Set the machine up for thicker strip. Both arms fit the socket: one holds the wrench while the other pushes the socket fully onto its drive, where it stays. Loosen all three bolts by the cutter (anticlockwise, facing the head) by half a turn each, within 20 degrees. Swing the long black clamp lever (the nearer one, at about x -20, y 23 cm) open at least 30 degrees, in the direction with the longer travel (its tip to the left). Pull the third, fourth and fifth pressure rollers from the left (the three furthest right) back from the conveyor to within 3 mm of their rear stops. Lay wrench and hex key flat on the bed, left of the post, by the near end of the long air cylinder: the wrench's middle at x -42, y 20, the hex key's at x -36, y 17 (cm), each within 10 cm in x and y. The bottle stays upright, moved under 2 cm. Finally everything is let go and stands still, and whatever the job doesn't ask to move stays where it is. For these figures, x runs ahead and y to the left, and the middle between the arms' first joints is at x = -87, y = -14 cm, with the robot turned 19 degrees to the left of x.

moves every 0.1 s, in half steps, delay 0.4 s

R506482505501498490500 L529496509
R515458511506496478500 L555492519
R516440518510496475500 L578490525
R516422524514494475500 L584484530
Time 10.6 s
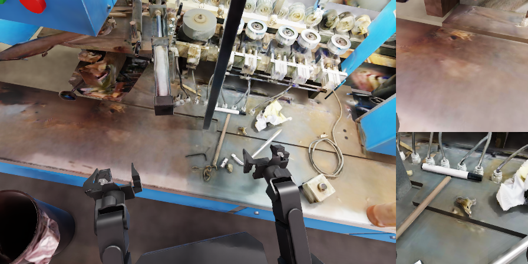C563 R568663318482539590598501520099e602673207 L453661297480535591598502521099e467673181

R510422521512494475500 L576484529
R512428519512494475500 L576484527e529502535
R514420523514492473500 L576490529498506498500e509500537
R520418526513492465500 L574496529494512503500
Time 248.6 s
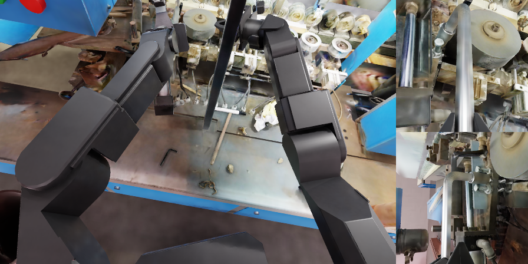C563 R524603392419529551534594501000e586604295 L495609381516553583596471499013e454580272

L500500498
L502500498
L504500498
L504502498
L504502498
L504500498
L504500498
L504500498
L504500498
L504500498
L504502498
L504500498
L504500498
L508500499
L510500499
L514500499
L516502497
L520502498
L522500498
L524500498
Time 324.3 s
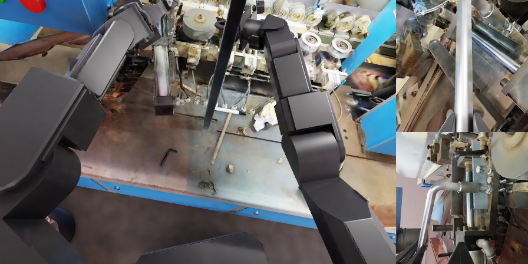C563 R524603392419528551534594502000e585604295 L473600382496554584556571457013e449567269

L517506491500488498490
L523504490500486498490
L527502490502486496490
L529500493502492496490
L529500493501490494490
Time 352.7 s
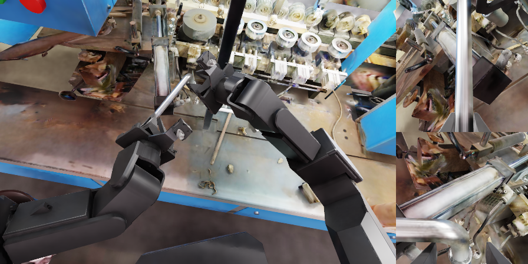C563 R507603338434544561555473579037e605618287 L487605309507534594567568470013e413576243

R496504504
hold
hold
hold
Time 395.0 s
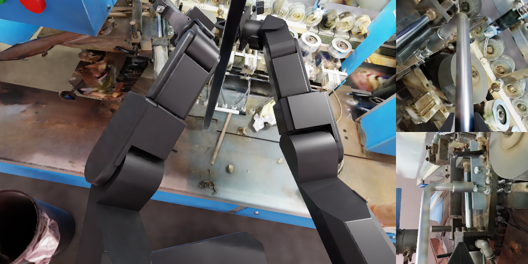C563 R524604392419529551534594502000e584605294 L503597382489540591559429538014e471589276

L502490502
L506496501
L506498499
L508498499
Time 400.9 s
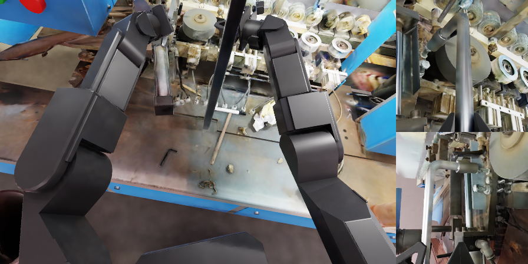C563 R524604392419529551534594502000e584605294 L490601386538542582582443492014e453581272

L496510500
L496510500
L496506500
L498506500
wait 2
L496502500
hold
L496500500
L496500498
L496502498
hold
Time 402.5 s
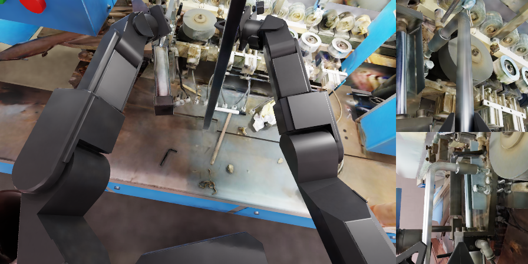C563 R524604392419529551534594502000e584605294 L488601386538542582582443492014e452581271

hold
L502500500500502502490
L504500502
hold
L504504500498502502490
L506504499
L506504499498502504490
L508502501
L510502501
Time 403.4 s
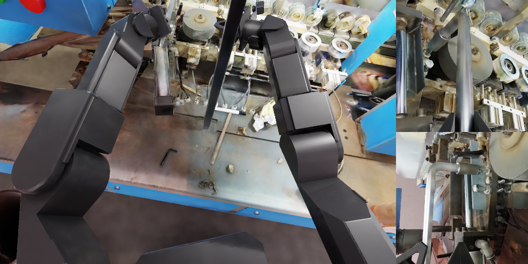C563 R524604392419529551534594502000e584605294 L488601386538542582582443491014e452581271

L508504501
L510502503500502504490
L512502501
L510502501
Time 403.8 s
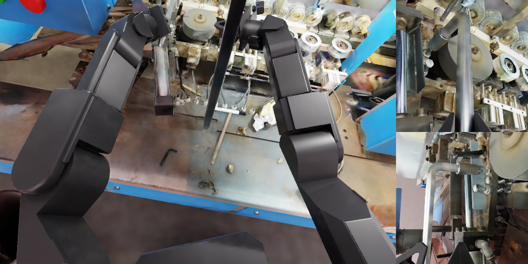C563 R524604392419529551534594502000e584605294 L488601386539543582582443491014e452581271

L512500499
L512500499
L512502499
L510502501
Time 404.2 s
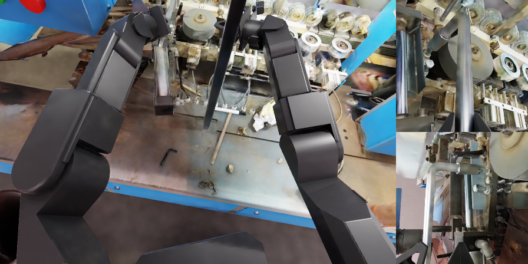C563 R524604392419529551534594502000e584605294 L488601386539543582582444490014e452581271

L510502501
L512500501
L512502501
L510502501
L508502499
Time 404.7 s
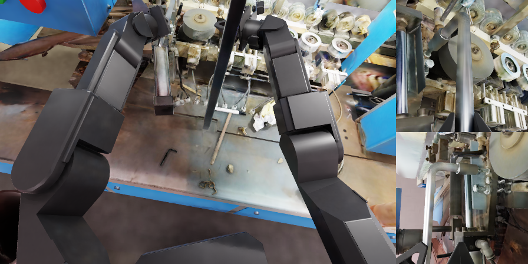C563 R524604392419529551534594502000e584605294 L488601386538543582583444490014e452581271

L506502499
L506502499
L506502499
L506502499
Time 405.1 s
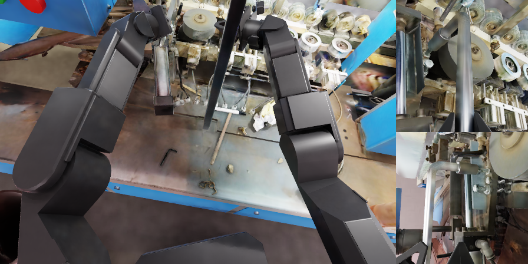C563 R524604392419529551534594502000e584605294 L489601386538543582583445491014e452580272

L506500499
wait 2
L502500500
L500500502
L498500502
L496500500
L488500501
L480500500
L478500502
L476500502
L476500502
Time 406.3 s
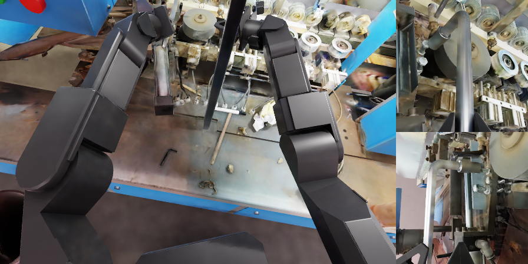C563 R524604392419529551534594502000e584605294 L491602386539544581583445489014e453580272

L476500502
L476500502
L476500502
L478500502
L480498502
L480500502
L482500502
L486500503
L492500501
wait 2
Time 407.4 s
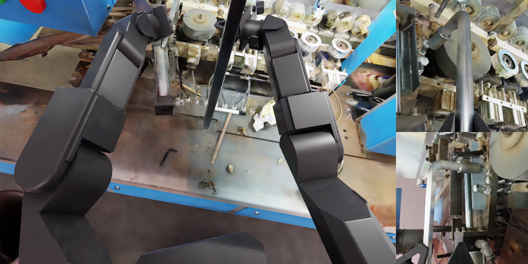C563 R524604392419529551534594502000e584605294 L490602386540544581583445489014e453580272

hold
hold
hold
L496500500
L496500500
L496498500
L494498497
L494498499
L494498499
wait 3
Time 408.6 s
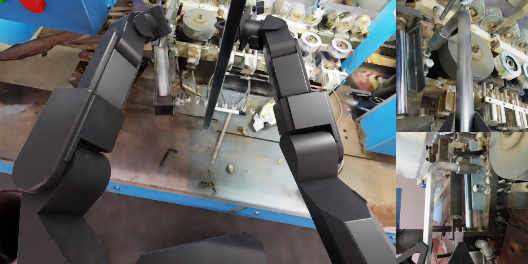C563 R524604392419529551534594502000e584605294 L488602386539544581583445490014e452580271

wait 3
L502498500498500502490
L506496501
L510494503498498504490
L516496503
L524496502499498506490
L534496501499500506490
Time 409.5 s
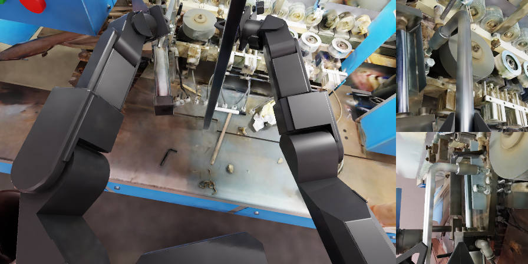C563 R524604392419529551534594502000e584605294 L488601386539544581583445490014e452580271

L536496499499500508490
L538496499499502506490
L538496499499502506490
L538496499
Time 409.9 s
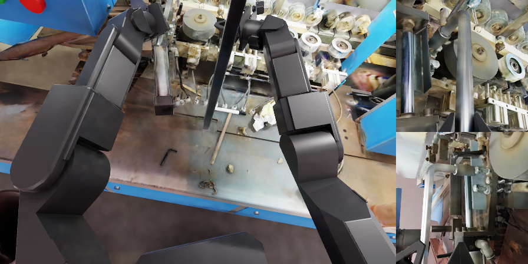C563 R524604392419529551534594502000e584605294 L487601386536546581584446494014e453579272

L534498499499504506490
L530498499500504504490
L528498501
L526500500
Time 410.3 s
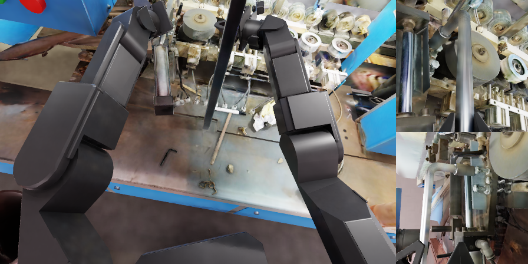C563 R524604392419529551534594502000e584605294 L488600387533548581585448497014e454578272

L524500500
L522502500
L520502500
L520504500
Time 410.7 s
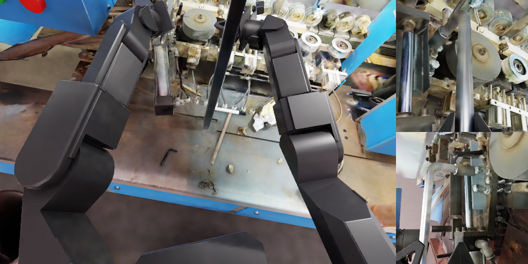C563 R524604392419529551534594502000e584605294 L488600387532549581586449497014e455577272

L522504500
L524504500
L524504500
L522504500
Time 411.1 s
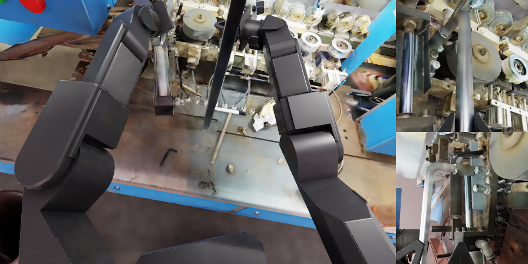C563 R524604392419529551534594502000e584605294 L488600387532549581586449497014e455577272

L522504500
L522504500
L520504498
L518502498
L516498497
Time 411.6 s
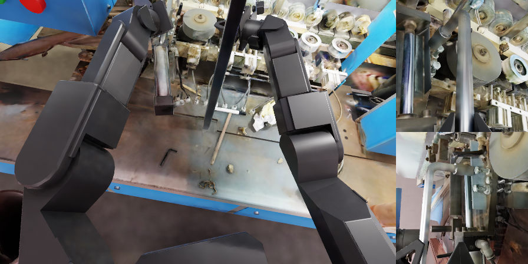C563 R524604392419529551534594502000e584605294 L488600387532548582586449497014e455577272

L512498499
L510498499
L506498499
hold
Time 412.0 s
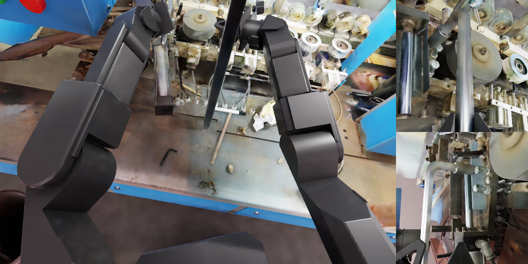C563 R524604392419529551534594502000e584605294 L489601387532549581586449497014e456577273

hold
hold
L500492500
L500488500498502498490
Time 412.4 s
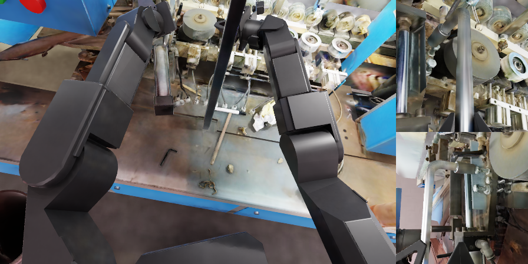C563 R524604392419529551534594502000e584605294 L490601387532549581586449496014e456577273

L500486502
L500482504498502496490
L500484504
L502486502
L504488502
L502488500
L500488500
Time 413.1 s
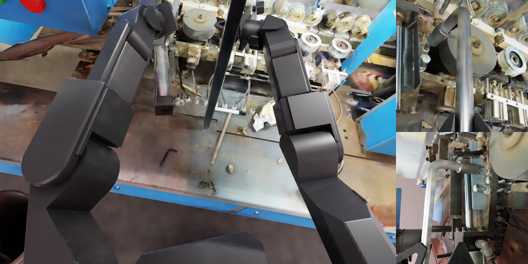C563 R524604392419529551534594502000e584605294 L492601386535551579586449495014e457577273

L500488500
L500488502
L500488502
L500488502
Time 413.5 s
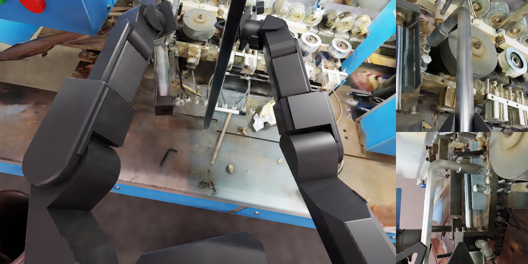C563 R524604392419529551534594502000e584605294 L492601387534551579586449496014e458577273

L498488502
L500490502
L500490502
L500490502
L500492502
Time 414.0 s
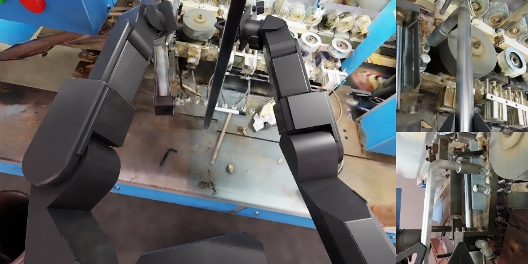C563 R524604392419529551534594502000e584605294 L492601386534551579586449496014e458576273

L498494500
hold
hold
hold
hold
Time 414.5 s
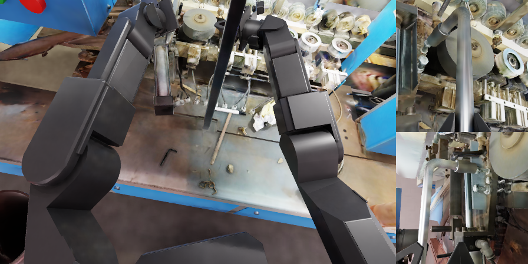C563 R524604392419529551534594502000e584605294 L492599387535550579586449495014e458576273

L496504500498500500490
L496510498
L494510499
L492512499
L492514499
L490514499
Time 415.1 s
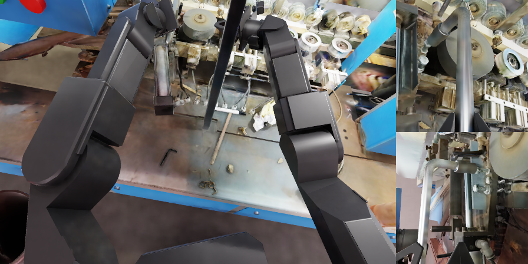C563 R524604392419529551534594502000e584605294 L492599386535551579586449495014e458576273

L486514499
L484514499
L482514500
L480516500
L480516502
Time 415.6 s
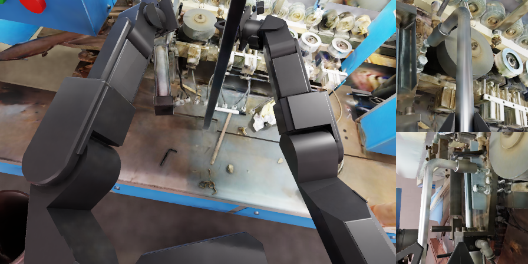C563 R524604392419529551534594502000e584605294 L492599386535550579586448495014e458576273

L480516502
L480516500
L486514499
L488514499
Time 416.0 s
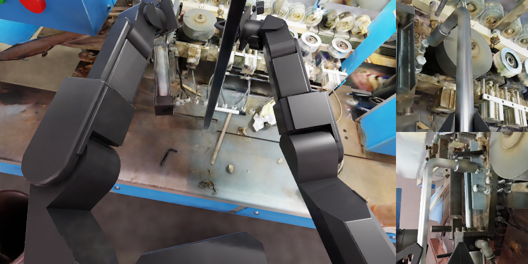C563 R524604392419529551534594502000e584605294 L493599386536550579585448494014e458576273

L488514499
L488512499
L490506499
L492506499
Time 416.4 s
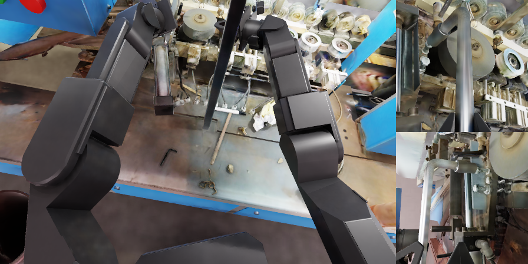C563 R524604392419529551534594502000e584605294 L491600387535550579585448495014e457576273

L494506499
L494506499
L494506499
L496506500
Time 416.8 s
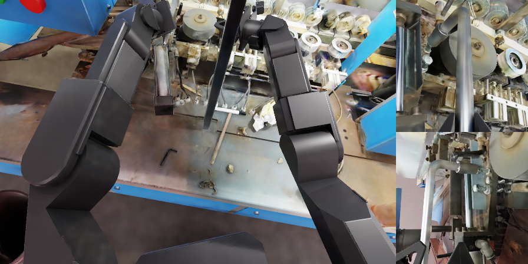C563 R524604392419529551534594502000e584605294 L491601387535550579585448495014e457577273

L496504500
L496502500
L496502500
L496504502
L496502502
hold
L502502500498496502490
L504504500
L508504501498494500490
L512502501500492500490
L514504501500494500490
L514504499498496500490
L518502500498496500490
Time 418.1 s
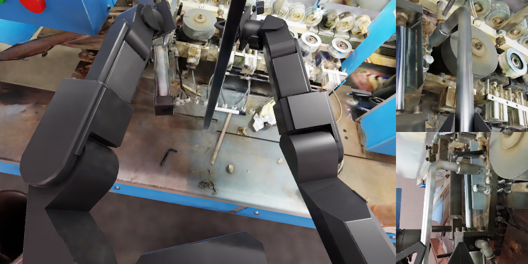C563 R524604392419529551534594502000e584605294 L491601386534551579586448496014e457577273

L520502500500494500490
L520504502500494500490
L520502502498496500490
L522502500
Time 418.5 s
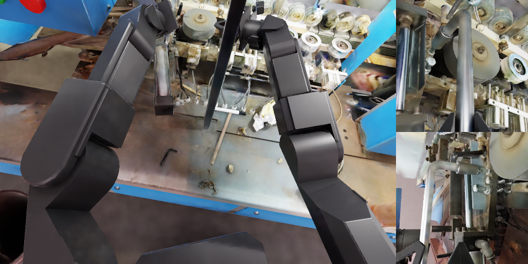C563 R524604392419529551534594502000e584605294 L491600387530550581586448500014e457577273

L524504498
L524504498
L526502498
L526500498
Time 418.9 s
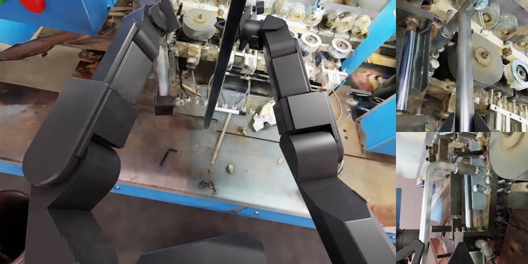C563 R524604392419529551534594502000e584605294 L490600387525550583586448505014e457577273

L526502498
L522500498
L520502500
L516500499
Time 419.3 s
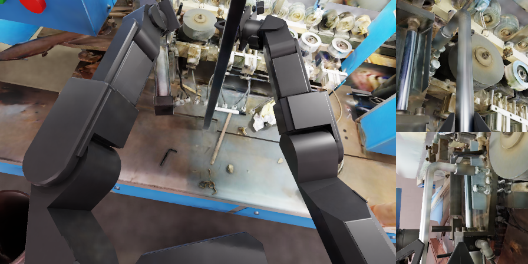C563 R524604392419529551534594502000e584605294 L490600387525550583586448506014e458577273

L508500501
hold
hold
hold
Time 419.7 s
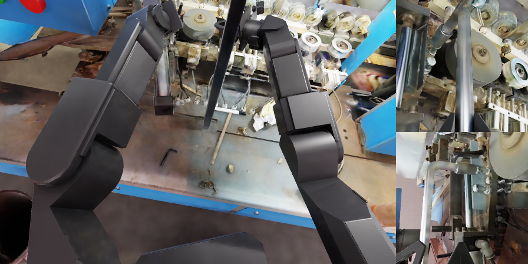C563 R524604392419529551534594502000e584605294 L493600387526551582586448505014e459577273

hold
L496500500502502502490
L494500499502504502490
L492500499500504502490
L484500499500504502490
L478502498
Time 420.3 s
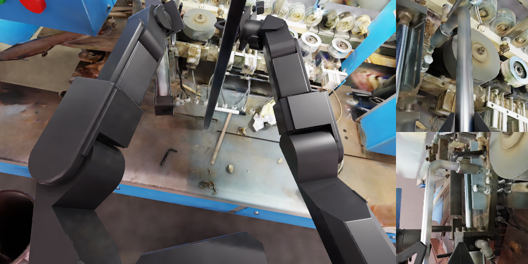C563 R524604392419529551534594502000e584605294 L493600387526551582586448505014e459577274

L474502500500502502490
L470502499500502504490
L466500503502500504490
L465490505504502502490
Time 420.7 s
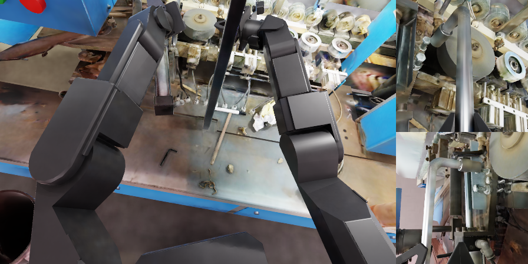C563 R524604392419529551534594502000e584605294 L495601387530551581586448501014e459577274

L467484505
L468484503504500502490
L468482501504502504490
L468482501
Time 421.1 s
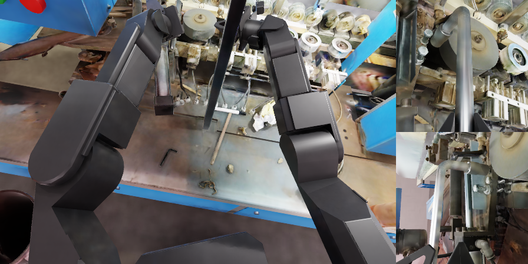C563 R524604392419529551534594502000e584605294 L495603386533552579586449498014e459578273

L470482503
L476480504
L476480504
L476480504
